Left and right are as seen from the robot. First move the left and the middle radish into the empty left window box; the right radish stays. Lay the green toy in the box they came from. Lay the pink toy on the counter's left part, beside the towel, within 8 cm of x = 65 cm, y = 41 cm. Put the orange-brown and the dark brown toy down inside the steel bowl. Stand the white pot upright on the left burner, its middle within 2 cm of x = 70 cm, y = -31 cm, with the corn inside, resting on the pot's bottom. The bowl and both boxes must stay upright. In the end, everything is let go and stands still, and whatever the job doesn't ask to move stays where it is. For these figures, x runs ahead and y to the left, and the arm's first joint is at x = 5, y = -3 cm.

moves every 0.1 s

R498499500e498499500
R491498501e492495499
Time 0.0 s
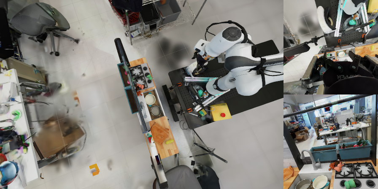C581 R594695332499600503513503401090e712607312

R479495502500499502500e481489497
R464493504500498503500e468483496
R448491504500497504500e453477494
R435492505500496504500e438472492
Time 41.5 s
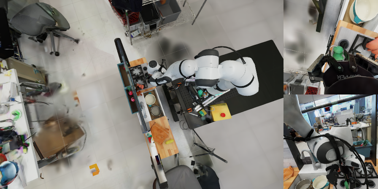C581 R524803342503600499420502440057e592652308

R490511504
R492510503
R494508503
R497505502
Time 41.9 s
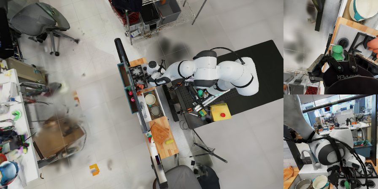C581 R522806343501600500419501441057e592655308

R498501501
hold
R501497500
R502497500
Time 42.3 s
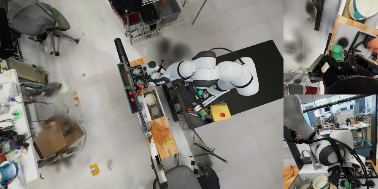C581 R521807344500600500419500441057e591656308

R502497500
R503497500
R503497500
R503497500
R502498499
R502498499
R502498499
R502498499
R502498499
R503498499
R503498499
R503498499
R502499499
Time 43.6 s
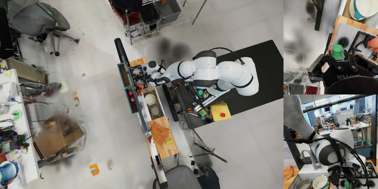C581 R522806344500600500419500441057e591656308

hold
hold
R500500499500500500460
R500500499500500500460
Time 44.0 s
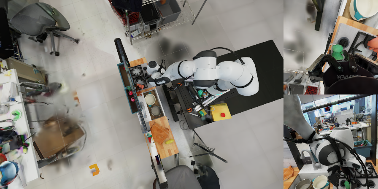C581 R522806344501600500419500441055e591655308

R500500499500500500460
R500500499500500500460
R500500500500500500466
R500500500500500500472
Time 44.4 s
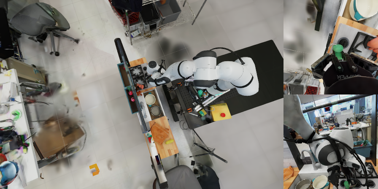C581 R522806343501600500420500441029e591655308

R500500500500500500472
R500500500500500500472
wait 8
R499485500
R498469500
R493456499500498502490
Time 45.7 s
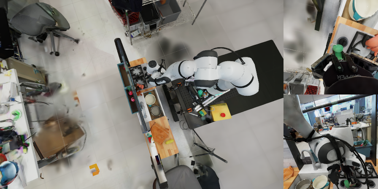C581 R521802344500600500420500441029e592653307

R489449497500495503490
R482447494500489506490
R477448493501484509490
R471448493502480511490
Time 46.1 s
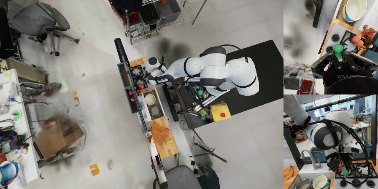C581 R514787342493600499426494433029e596643307

R466448493502479513490
R462448493502478514490
R461448494502478514490
R460450496502478515490
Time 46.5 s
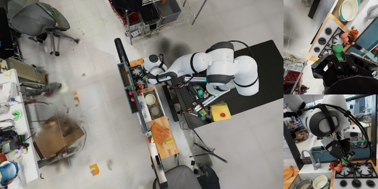C581 R504773339482598497441487420028e600636308

R459452497502478515490
R457460497502480513490
R455467497502483512490
R458477498502487510490
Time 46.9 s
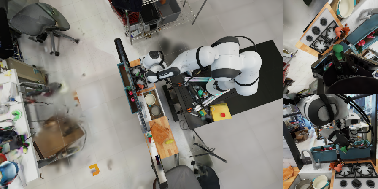C581 R494759335471595493461481410028e603631312

R454486498502490508490
R450493498502492507490
R444497497502493506490
R440506496501493506490
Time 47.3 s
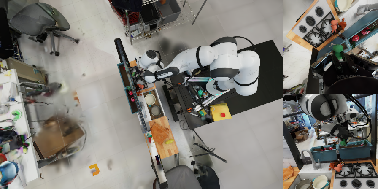C581 R482752331464593491472480406028e602633313

R438512497501492506490
R443516499501493505490
R448526502501495504490
R453533504501496503490
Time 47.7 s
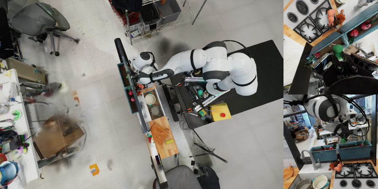C581 R470754328462592488479479404028e597643313

R462540506501498503490
R470541507
R476538508
R480527509
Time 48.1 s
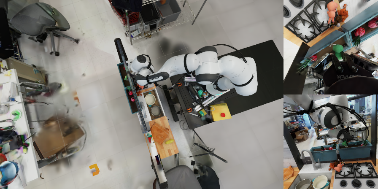C581 R465764327462592488481480404028e592653313

R482521509
R484518509
R486517508
R487518508
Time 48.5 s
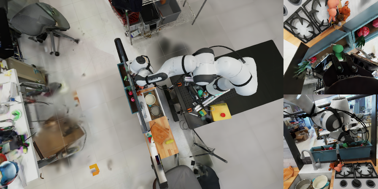C581 R464768327462592488481479404028e591658313

R488518508
R488518508
R488518509
R489515509
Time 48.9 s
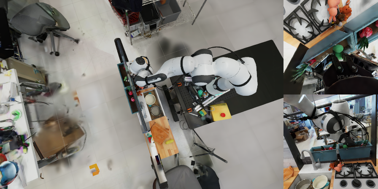C581 R463771327462592488481479404028e591660314

R489512509
R489510509
R490508509
R490507508
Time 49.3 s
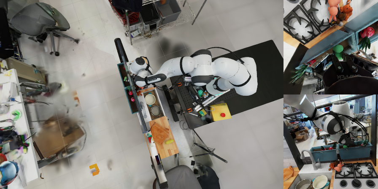C581 R463772327462592488481479404028e590662314

R491507508
R492506508
R493504506
R494501503
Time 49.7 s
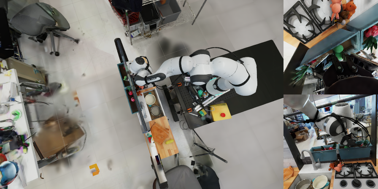C581 R461774329460591488481480404028e590665315

R496499500
R498498498
R500498498
R501499499
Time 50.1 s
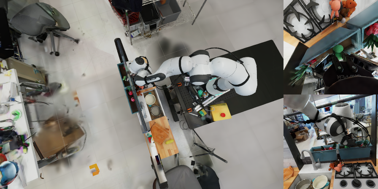C581 R460774329459591488481479404028e590666316

R502500499
R502500499
R502500499
R502500499
R502500499
R502500500
R502500501
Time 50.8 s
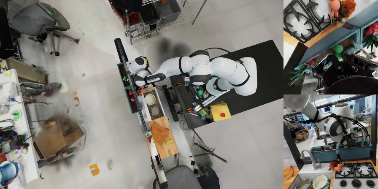C581 R460774329459591488481479404028e590666315

R502500501
R502500501
R502500501
R502500501
R502500501
R502500500
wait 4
R501498500
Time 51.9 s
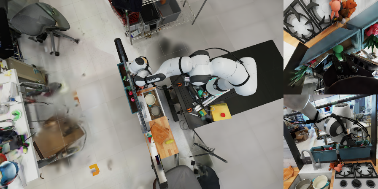C581 R460774329460591489481480404028e590666315

R501498500500500500525
R501498500500500500525
R501498500500500500525
R500499500500500500517
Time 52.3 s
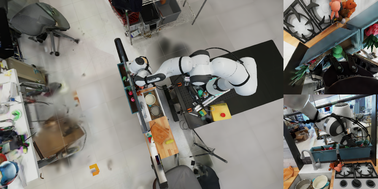C581 R460774329460591489481480404049e590666315

R500500500500500500508
hold
hold
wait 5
R504483501
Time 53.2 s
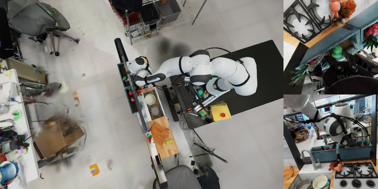C581 R461774329460591489481480404053e590664315

R508467502
R522453502500500499500
R535444501499500497500
R548461498500500494500
